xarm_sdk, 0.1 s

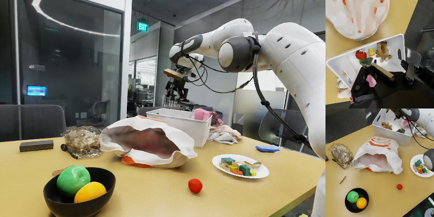R 723 -392 249, 30 -2 -95, 95 -2 30, 88. Camera 101 481 338, 62 -77 -13, -77 -63 7
arm.set_servo_cartesian([722.7, -392.1, 248.5, 162.3, 0.6, 88.7])
arm.set_gripper_position(848)

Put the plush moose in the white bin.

arm.set_servo_cartesian([719.6, -391.2, 250.9, 162.8, 0.7, 88.1])
